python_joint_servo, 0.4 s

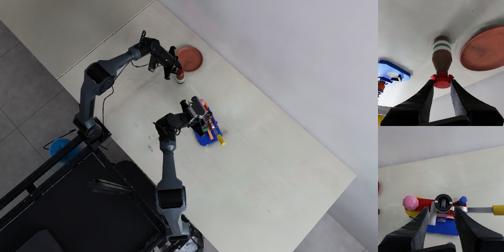R joints 52 110 -94 -44 64 80, 388 -35 227, 70 -16 -70, -23 -97 -1, 42. L joints 3 123 -95 -31 54 -110, 489 232 117, 31 -41 -86, 79 61 0, 28. Camera 105 -255 1337, 18 20 -96, 73 -68 0
right.servo_j([0.907, 1.924, -1.635, -0.775, 1.116, 1.403])
right.gripper.move(0.042)
left.servo_j([0.053, 2.151, -1.657, -0.545, 0.950, -1.919])
left.gripper.move(0.028)

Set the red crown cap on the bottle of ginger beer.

right.gripper.move(0.041)
left.servo_j([0.053, 2.153, -1.656, -0.546, 0.949, -1.917])
left.gripper.move(0.043)
